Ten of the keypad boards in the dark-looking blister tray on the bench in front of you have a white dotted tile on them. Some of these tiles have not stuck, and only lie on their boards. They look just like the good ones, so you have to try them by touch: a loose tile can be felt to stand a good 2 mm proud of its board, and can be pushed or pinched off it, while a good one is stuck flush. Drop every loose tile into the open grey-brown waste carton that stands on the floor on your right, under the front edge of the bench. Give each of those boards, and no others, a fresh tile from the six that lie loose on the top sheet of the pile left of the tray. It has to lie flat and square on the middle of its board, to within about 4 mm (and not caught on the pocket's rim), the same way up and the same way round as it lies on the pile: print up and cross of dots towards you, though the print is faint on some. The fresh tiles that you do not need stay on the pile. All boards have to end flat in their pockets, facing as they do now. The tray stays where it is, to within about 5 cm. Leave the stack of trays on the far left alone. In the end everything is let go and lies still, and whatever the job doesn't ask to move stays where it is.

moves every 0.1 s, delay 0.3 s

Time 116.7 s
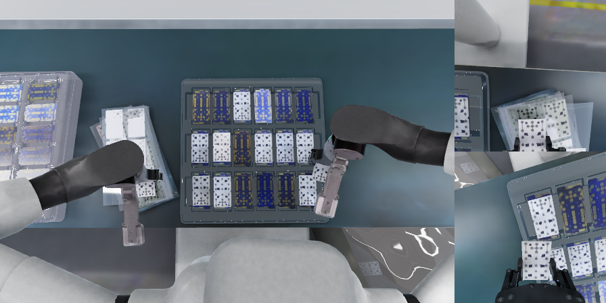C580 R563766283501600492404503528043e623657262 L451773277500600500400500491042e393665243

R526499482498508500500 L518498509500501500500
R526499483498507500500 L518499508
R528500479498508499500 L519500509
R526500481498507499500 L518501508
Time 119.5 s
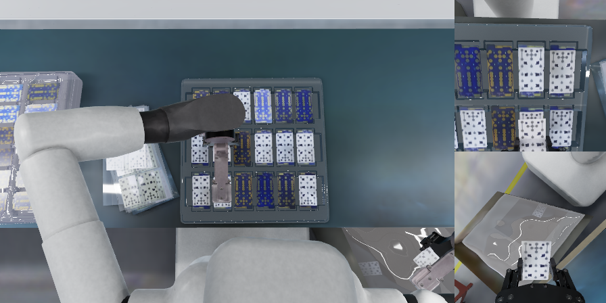C580 R623767229496597478438515577043e637653185 L498773298500600500400500495042e431668278

R507500495 L503500502
R506500496 L502500502
R504501497e500494503 L501500500
R502501499e501494505
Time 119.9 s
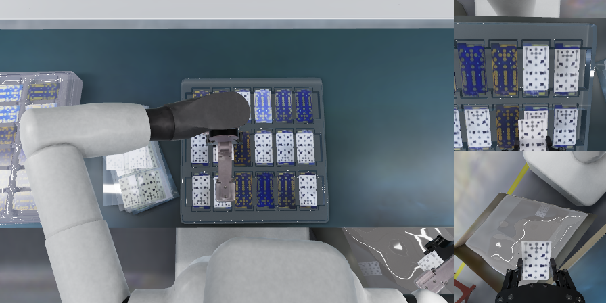C580 R625767227496597476440517578043e637650185 L499773299499600500400499496042e433667279

hold
hold
hold
hold
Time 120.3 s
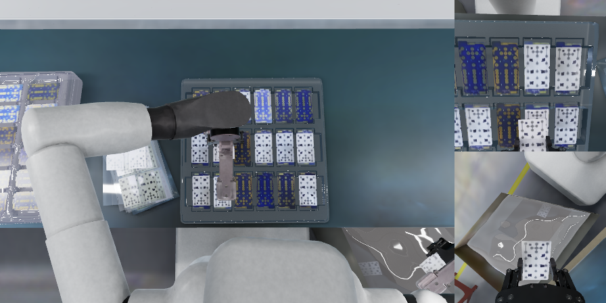C580 R625767226496597476440517578043e637649185 L499773300499600500400499496042e433667279

hold
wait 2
R500500500500501500514 L511503499
R500500500500501500505 L519506498500501500500
L518506498
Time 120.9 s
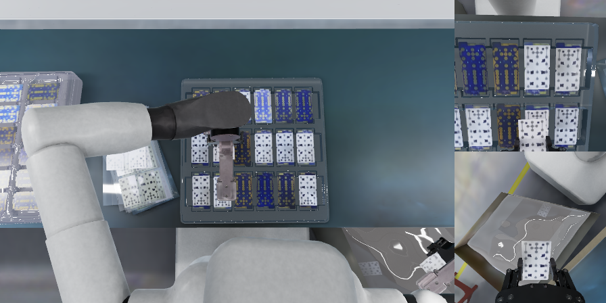C580 R626768226496597476441517579043e637649186 L499773299499600500400499496042e435667280

L513506499
L510506500500501500500
L508506500
Re501494505 L507505500e510498503
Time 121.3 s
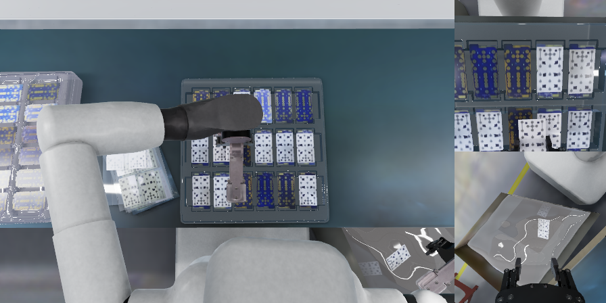C580 R626768226496597476441517579049e637648186 L506775299499600500400499497042e439669281

Re501494505 L506505500e510497502
L504504502
L503503502501501500500
L501505501
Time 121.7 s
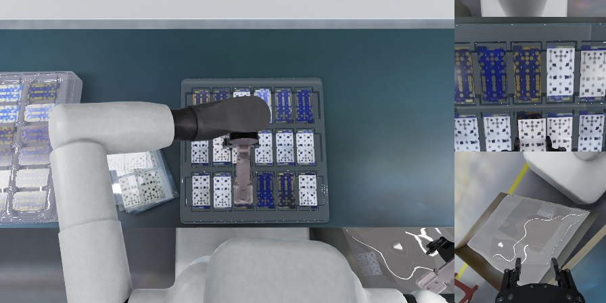C580 R626768226496597476441518579049e637648186 L510777298500600500400500498042e443670282

L499507501
L498505501
L498502500
hold
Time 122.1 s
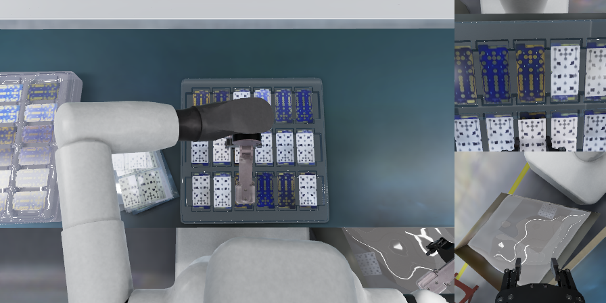C580 R626768226496597475441518579049e638647187 L511779298500600501400500498042e445670282

hold
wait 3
R490499511501495501500 L499500501500500500514
R480499522503490501500 L500499501500500500506
R476499526503488501500
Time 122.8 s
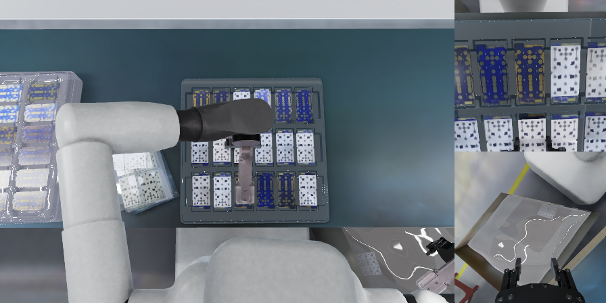C580 R626768226496597476441517579049e638648188 L510779298500600501400500498042e445671282

R475498526503488501500
R475498528503488501500
R476499526503488501500
R476499526503488501500 L500496500
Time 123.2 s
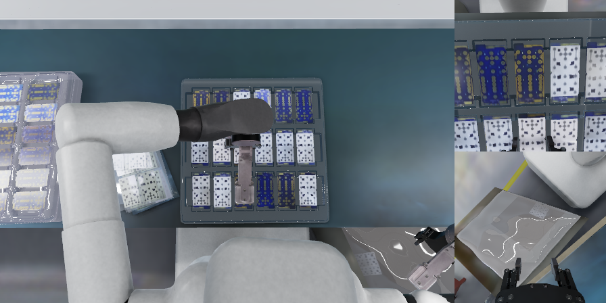C580 R617767235498598479430514570049e640651194 L510779298500600500400500498049e445671282

R475498527503488501500 L500494500
R476498527503489501500 L501492500
R477498526503489501500 L493490500
R476498527503488501500 L486488499
